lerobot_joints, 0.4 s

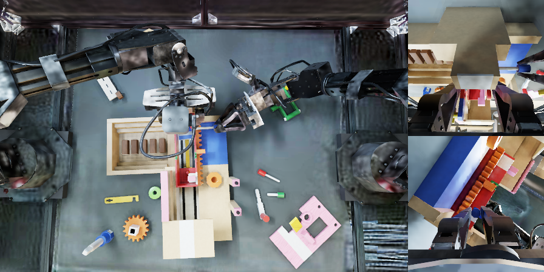R joints -39 24 39 108 67 -94, 102 -42 86, -42 88 -24, -54 -3 84, 13. L joints 27 25 -5 -30 86 119, 94 50 119, -55 -1 -84, 5 -100 -2, 44. Camera 0 1 699, 12 0 -99, 1 -100 0
{"right_j1.pos": -39.2, "right_j2.pos": 24.1, "right_j3.pos": 39.1, "right_j4.pos": 107.7, "right_j5.pos": 66.7, "right_j6.pos": -94.0, "right_grip.pos": 21, "left_j1.pos": 27.4, "left_j2.pos": 25.2, "left_j3.pos": -5.2, "left_j4.pos": -30.0, "left_j5.pos": 85.5, "left_j6.pos": 119.1, "left_grip.pos": 72}

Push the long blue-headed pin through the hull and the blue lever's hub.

{"right_j1.pos": -38.5, "right_j2.pos": 24.8, "right_j3.pos": 38.0, "right_j4.pos": 108.4, "right_j5.pos": 66.5, "right_j6.pos": -94.1, "right_grip.pos": 0, "left_j1.pos": 27.6, "left_j2.pos": 25.1, "left_j3.pos": -5.2, "left_j4.pos": -30.1, "left_j5.pos": 85.6, "left_j6.pos": 119.2, "left_grip.pos": 54}
